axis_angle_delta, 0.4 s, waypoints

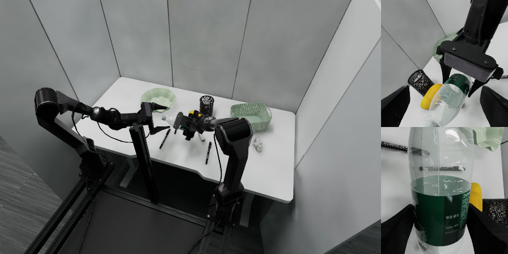R 307 -39 123, 51 45 -73, 83 -4 56, 60. L 238 42 223, 60 -76 -24, -75 -44 -49, 84. Camera -412 -293 945, 64 21 -74, 32 -95 0

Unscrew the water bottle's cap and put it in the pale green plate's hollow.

right position: 2.3 -3.0 2.1; rotation: 0.25 -0.74 0.62 22.7; gripper: 4.5
left position: -0.3 0.9 -2.9; rotation: 0.66 -0.71 -0.26 56.6; gripper: 8.4
